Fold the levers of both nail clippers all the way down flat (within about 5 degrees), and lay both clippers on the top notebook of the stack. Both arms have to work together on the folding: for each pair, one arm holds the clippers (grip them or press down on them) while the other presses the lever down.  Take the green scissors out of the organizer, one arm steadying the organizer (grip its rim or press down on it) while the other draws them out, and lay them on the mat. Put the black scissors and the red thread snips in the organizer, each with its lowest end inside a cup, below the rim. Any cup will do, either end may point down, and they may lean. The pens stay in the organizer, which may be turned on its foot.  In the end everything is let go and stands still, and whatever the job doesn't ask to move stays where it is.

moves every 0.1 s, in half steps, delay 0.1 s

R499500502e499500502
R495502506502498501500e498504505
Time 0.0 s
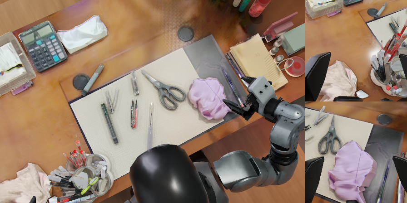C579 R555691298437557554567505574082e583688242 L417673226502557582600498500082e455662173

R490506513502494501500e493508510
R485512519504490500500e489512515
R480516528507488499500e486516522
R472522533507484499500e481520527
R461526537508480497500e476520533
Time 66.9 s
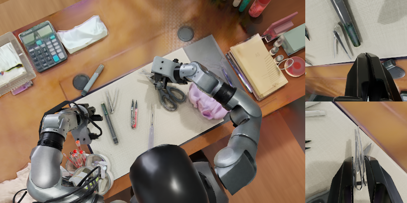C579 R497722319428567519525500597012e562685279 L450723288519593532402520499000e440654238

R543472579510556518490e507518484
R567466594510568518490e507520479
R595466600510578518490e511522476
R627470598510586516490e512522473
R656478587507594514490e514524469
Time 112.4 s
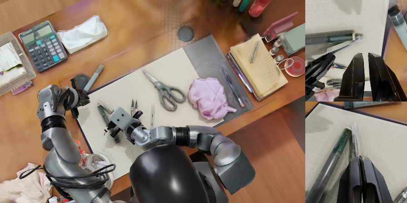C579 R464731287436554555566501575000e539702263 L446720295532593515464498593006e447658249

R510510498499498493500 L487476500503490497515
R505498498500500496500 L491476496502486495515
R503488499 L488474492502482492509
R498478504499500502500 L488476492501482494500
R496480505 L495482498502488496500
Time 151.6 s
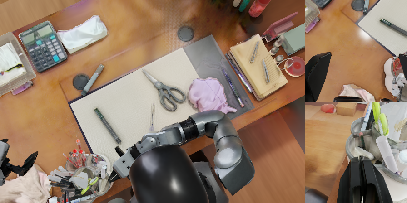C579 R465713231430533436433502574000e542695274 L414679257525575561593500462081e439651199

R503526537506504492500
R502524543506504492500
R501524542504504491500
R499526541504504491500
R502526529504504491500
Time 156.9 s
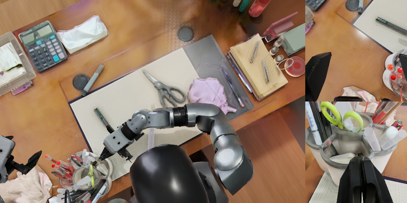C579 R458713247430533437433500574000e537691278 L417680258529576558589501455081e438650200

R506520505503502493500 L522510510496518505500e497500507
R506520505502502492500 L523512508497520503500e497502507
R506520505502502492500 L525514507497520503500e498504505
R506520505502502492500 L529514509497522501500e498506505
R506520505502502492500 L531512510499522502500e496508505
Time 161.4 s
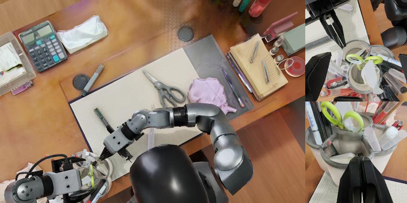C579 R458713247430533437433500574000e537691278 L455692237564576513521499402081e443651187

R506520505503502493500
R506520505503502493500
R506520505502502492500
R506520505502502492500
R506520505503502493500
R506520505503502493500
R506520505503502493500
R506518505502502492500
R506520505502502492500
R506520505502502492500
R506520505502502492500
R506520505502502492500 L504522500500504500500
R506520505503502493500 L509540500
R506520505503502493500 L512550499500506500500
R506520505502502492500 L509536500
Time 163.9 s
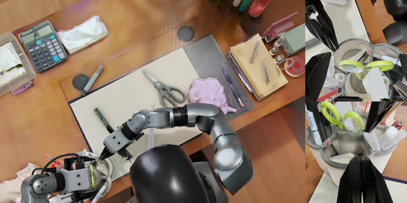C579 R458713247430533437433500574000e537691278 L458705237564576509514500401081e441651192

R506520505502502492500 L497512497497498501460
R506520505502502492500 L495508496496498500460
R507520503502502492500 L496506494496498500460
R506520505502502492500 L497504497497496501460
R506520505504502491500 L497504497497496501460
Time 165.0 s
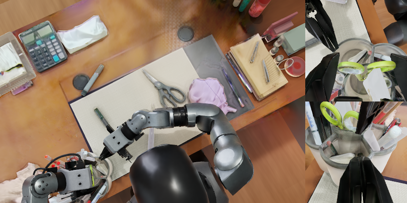C579 R458713247430533437433500575000e537691278 L458706237564576509514500401060e441652192

R507520503502502492500 L497502497
R506520505502502492500 L499502497
R506520505502502492500
R509520504502502492500
R507520503502502492500
R507520503502502492500
R508522506502502492500
R509520504502502492500
R509520504502502492500 L505482498500500500490
R507520503502502492500 L512464499501498498490
R508522506502502490500 L513450500505492494490
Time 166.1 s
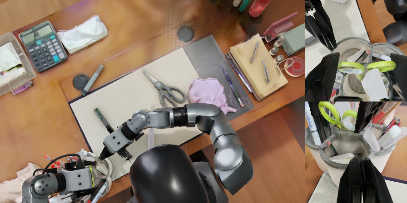C579 R458713247429533437434500575000e537691278 L457706236563577509517498401060e442651191

R508522506502502490500 L515444505512488488490
R509522504502502492500 L509444504517482481490
R506520505502502492500 L502448501521478479490
R506520505502502492500 L496450500522474477490
R506520505502502492500 L495452498522472477490
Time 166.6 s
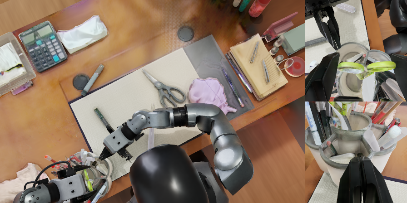C579 R458713247429533437434500575000e537691278 L457697235566571524532502405060e446651183

R506520505502500492500 L493454497520470476490
R506520505502500492500 L491454496520472476490e525484479
R506520505502502492500 L491454496521472474490e523482484
R506520505503502493500 L489454495520472476490
R507520503503502493500 L489452495522470477490
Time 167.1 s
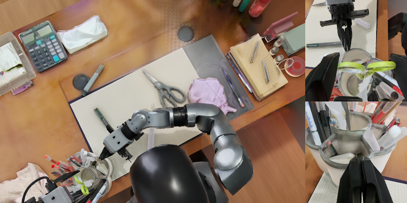C579 R458713248430533437433500575000e537691278 L454689233567556549556506417060e452649177

R507520503502502492500 L487454494520470476490
R508520506502502492500 L487454494520470476490
R508520506502502490500 L487454494520470476490
R509520504502502492500 L485454495522468477490
R508522506502502490500 L485454495521468479490
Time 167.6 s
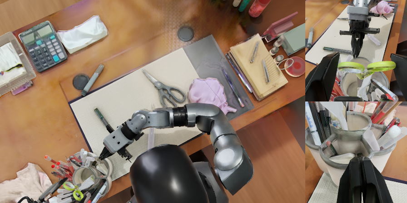C579 R458713248430533437433500575000e537691278 L450681231559539571576504435060e459648172

R506520505503502493500 L484454497521468479490e528486491
R506520505503502493500 L482454496521468479490e528484491
R506518505503502493500 L488464501517480486490
R506520505502502492500 L494476504513490495490
R506520505502502492500 L499486506507498499490
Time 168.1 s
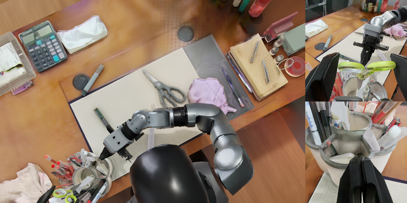C579 R458713247430533437433500575000e537691278 L447674229546524585588498453060e465647170

R506520505502502492500 L500490504506500501490
R506520505503502493500 L500490504505500502490
R506520505503502493500 L500490504505500502490
R506518505502502492500 L500492504
R507520503502500492500 L498494504
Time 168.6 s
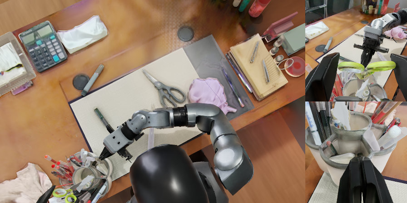C579 R458713247430533437433500575000e537691278 L447673229546522586588498453060e465647170

R507518503502502492500 L499496502
R506518505503502493500
R506518505503502493500
R508520506502502492500
R508520506502502492500
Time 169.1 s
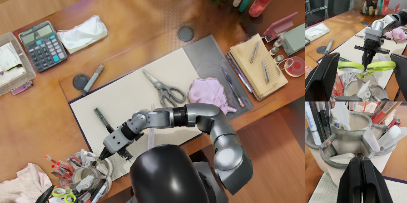C579 R458713247430533437434500575000e537691278 L446673229546521586588500453060e465647170

R511510509502502495540
R516500514502500495540
R519490515500500496536
R518482515499500497516
R506452505497498512505
R504444500496496514500
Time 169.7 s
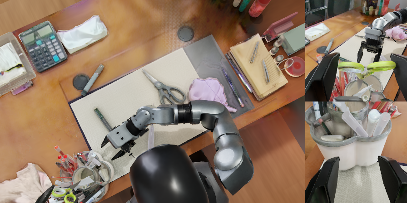C579 R462715252431539439435504576045e540690279 L446673229546521586588500453060e465646170

R502452501497496512500
R496460498497496512500
R493470497498496510500
R493476497499498511500
R493476497499498511500
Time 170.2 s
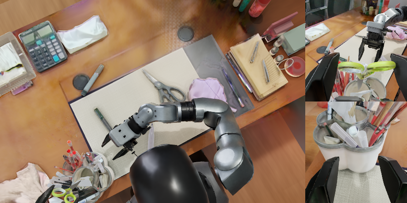C579 R464711252431537438434504575046e542689281 L446673229546521586588500453060e465646170

R493478497499498511500
R494478495499498511500
R493482497498498508500
R495488496
R498494499
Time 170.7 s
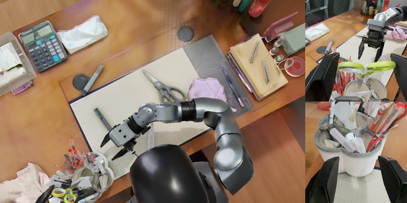C579 R463709252430535438434501575046e542689281 L446673229546521586588500453060e465646170

hold
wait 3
R498498504502500501500e499498502
R496496514508502506500e504498502
R496490529516504514500e509496504
R494484546526506521500e515494505
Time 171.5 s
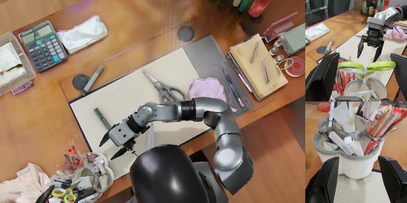C579 R462708253429533438434498575046e542688281 L446673229546521586588500453060e465646170

R498478563536508527500e521490507
R501470571545508532500e524488509
R505466575554506536500e529486509
R512460574560502536500e532486508
R521460574568498538500e534484507
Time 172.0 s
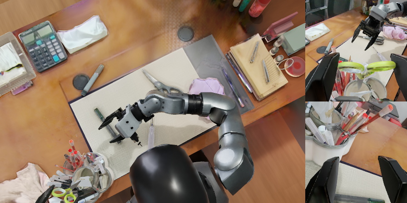C579 R462702266419533451441463572046e547686283 L446673229546521586588500453060e465646170

R530462569576494535500e536480508
R540470562583488529500e539476507
R547480557588484520500e540474505
R556490552589480512500e540474503
R564504551591478502500e541472501
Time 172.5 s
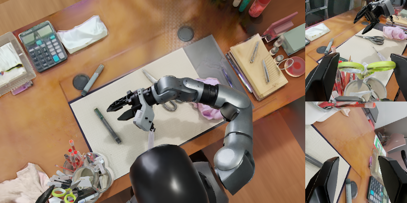C579 R470694280414539466451418531046e555681285 L446673229546521586588500453060e465646170

R573518551591476493500e542470499
R581532554590476482500e540470499
R588540558585476473500e537470495
R596542564580478464500e536468494
R604542570575480457500e534468493
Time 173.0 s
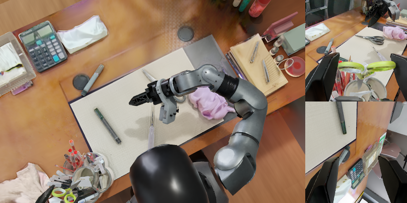C579 R486698290425564483444425465046e563674285 L446673229546521586588500453060e465646170

R610540572568484452500e532470493
R614534574560488450500e528472491
R614528574553494452500e527474490
R610518568544496452500e522476490
R601510559537500458500e519478491
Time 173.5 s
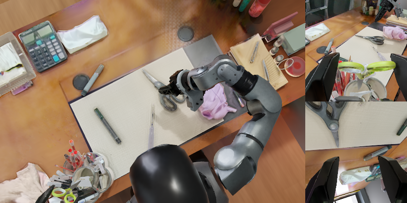C579 R506704303448585509434466433046e568668283 L446673229546521586588500453060e465646170

R587504551528502462500e514482493
R569500542521504472500e511486494
R547500528513504482500e506492496
R530500520507506490500e506494496
R519502511502506495500
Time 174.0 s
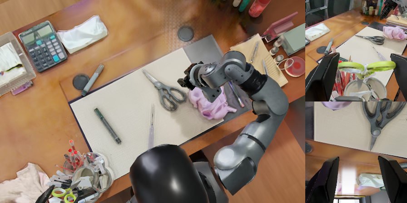C579 R521705312469592525432497427046e571665282 L446673229546521586588500453060e465646170

R514502508502504496500
R512502508
R512504508
R510502507
R508502506
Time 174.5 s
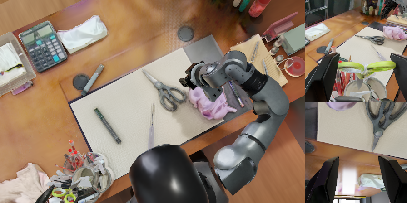C579 R523705312470592526431498427046e571664282 L446673229546521586588500453060e465646170

R505502502
R504500502
hold
hold
hold
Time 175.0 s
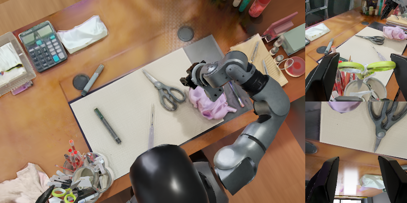C579 R523705313471592527430499428046e571664282 L446673229546521586588500453060e464647170

hold
L513500515511510505490
L527502528521520512490
L539506535526528516490
L541508534526528516490
L541508534526528516490
L543508535527528517490
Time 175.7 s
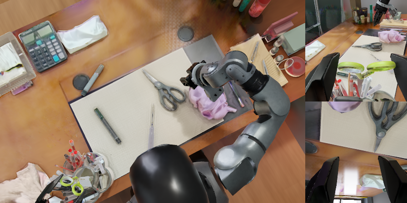C579 R523705313471592527430499428046e571664282 L452672236557512581579517442060e460653171

L543510535527528517490
L543510535527530517490
L541510534526530516490
L540510534526528516490
L540510534526526516490
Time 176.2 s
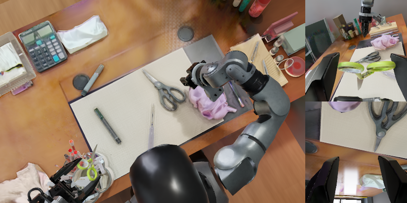C579 R523705313471592527430499428046e571664282 L462673244574503567561540432060e451660177

L540510532526528516490
L542512533526528516490
L540514534526528516490
L538516533523528517490
L537520530519526515490
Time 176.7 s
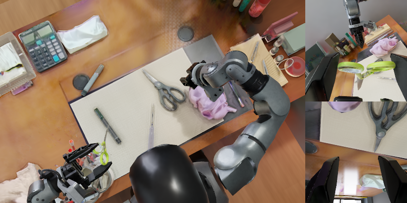C579 R523705313471592527430499428046e571664282 L470673253586501551538564433060e441664189

L532530532508520517490
L526540534495516520490
L518548537482510529490
L513548539478504534490
L508550541474500539490
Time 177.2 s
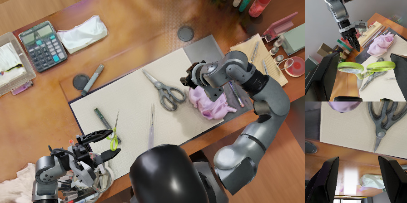C579 R523705313471592527430499428046e571664282 L476676260592509539520573435060e437671199

L506548540474498539490
L503548541474498539490
L503550541473498540490
L502550543473496540490
L500550539472496542490
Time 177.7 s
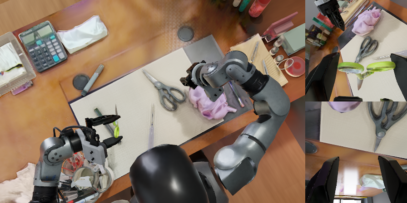C579 R523705313471592527430499428046e571664282 L477686271584543534500562422060e435672209

L497550540473496540490
L497548540475496541490
L494546541474494543490
L491546544476492544490
L491544544476494544490
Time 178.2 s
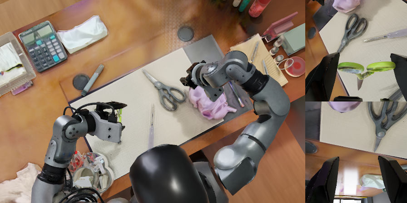C579 R523705313471592527430499428046e571664282 L479695279568570524486544411060e436673223

L488544545476494544490
L487538543479494541490
L487532538482492536490e522468558
L488524532486494531490e519464546
L488512521493496521490
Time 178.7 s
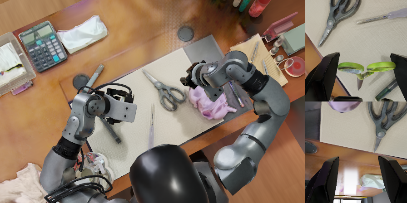C579 R523705313471592527430499428046e571664282 L479704287546588511478523405060e441672238

L493510516495498515490
L494504519497498516490
L494500523499498517490
L492498523500498515490e512470521
L491496520500498513490e511468518
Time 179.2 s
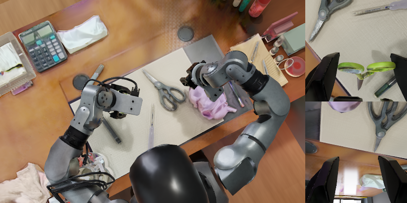C579 R523705313471592527430499428046e571664282 L479708290537593505477514404060e444669244

L494496517499500513490
L498500514498500510490
L497494516499500511490
L495490515503500508490
L494486513506500507490
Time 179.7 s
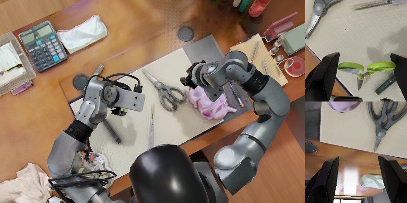C579 R523705313471592527430499428046e571664282 L479711291531595501477508403060e446666247

L492484512506500505490e499478502
L494484513506500505490e499478502
L495484511507500503490
L499490506
L500492504
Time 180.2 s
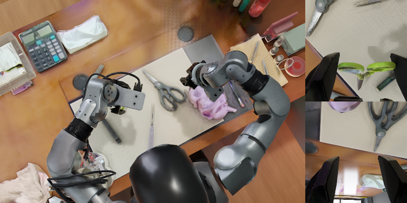C579 R523705313471592527430499428046e571664282 L478710292529596502477509403060e446664248

L500492504
L499496502
hold
hold
hold
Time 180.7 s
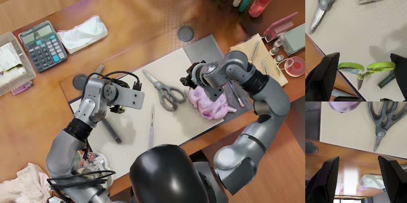C579 R523705313471592527430499428046e571664282 L478709293528596504477511403060e447664248

hold
L501518512493500510490
L500534524486498520490
L496548527485498524490
L483550523489494524490
L486548511493496515490
L491550505496496509490
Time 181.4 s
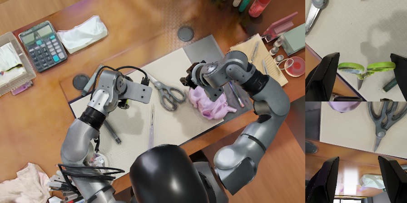C579 R523705313471592527430499428046e571664282 L480716297519598496476501403060e454665254

L500550500498498505490e513512506
L507548499e513512506
L511546494
L515544491
L515542491
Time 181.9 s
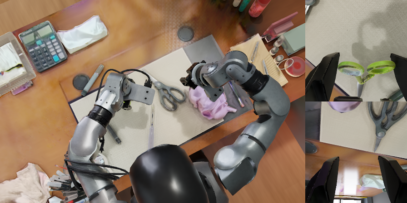C579 R523705313471592527430499428046e571664282 L481725297515599496476500403060e457669256

L512540492
L507536494
L504534495
L502524496499500502514
L499514497499500502514
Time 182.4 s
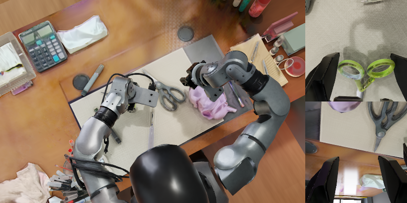C579 R523705313471592527430499428046e571664282 L484732296517599495477499403061e460672256

L497508497499500502512
L497506497
L497506497
L495506498
L496504498
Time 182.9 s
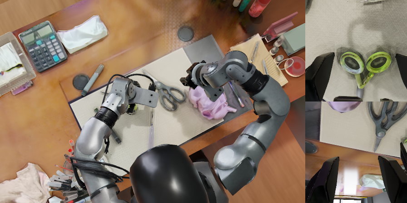C579 R523705313471592527430499428046e571664282 L484732296517599495477499403073e460672256

L491472496496502505500
L484438491490502507500
L472430485482504511477
L469442477474504513477
L456460471468506516465
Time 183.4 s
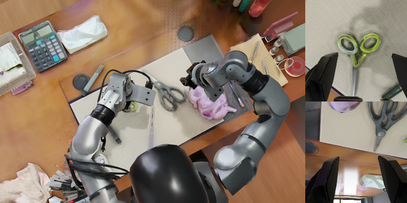C579 R523705313471592527430499428046e571664282 L480724295509599489476491403058e459668257

L444472468465506519477
L442480467465504519467
L441480471468502518478
L444488474479496512479
L445498477489488504491
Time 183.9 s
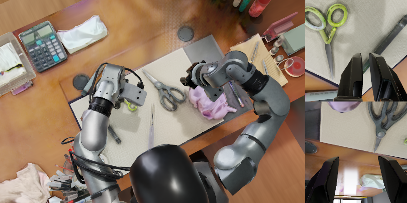C579 R523705313471592527430499428046e571664282 L468718289494594466475466410005e462662259

L448508485506478496500
L459510492518476490500
L464514497526472487500
L469514501530472487500
L472512503528474486500
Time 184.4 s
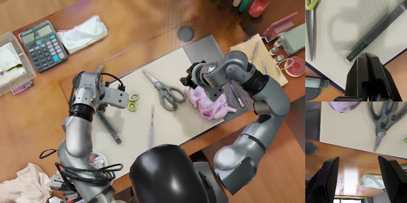C579 R523705313471592527430499428046e571664282 L457720286503596473490474404000e454658254

L479510502526478487500
L486508502521482488500e476490476
L495504502512490492500e489490486
L495504502510492493500
L492504503510490493500
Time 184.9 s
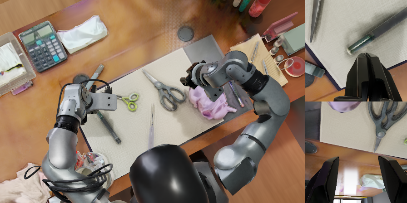C579 R523705313471592527430499428046e571664282 L452723286512599489502489401000e446656248

L490504502510488493500
L491504500510490493500
L491504500510490493500
L493504501510490493500
L497502503507492494500
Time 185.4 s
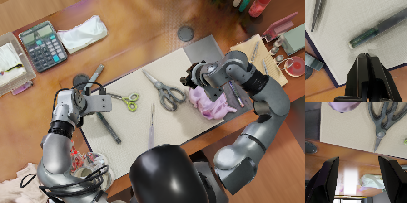C579 R523705313471592527430499428046e571664282 L449724286515599497509496400000e444656245

L501498503506496496500
L503498503
L505498502
L503496503
L503496503
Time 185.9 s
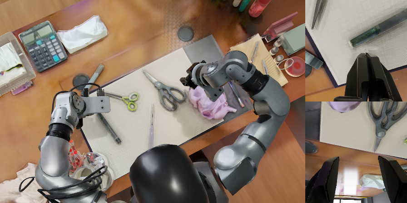C579 R523705313471592527430499428046e571664282 L448724285516599500511498401000e443656244

L502496505
L501496503
L501498503
hold
hold
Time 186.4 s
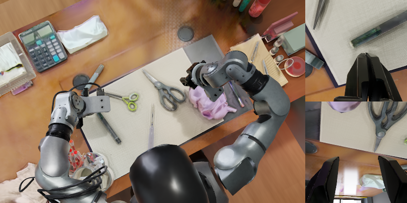C579 R523705313471592527430499428046e571664282 L449724286517599501511499401000e443657244

hold
L494522495
L485546489
L483558488
L484554493
L493534501
L499516506
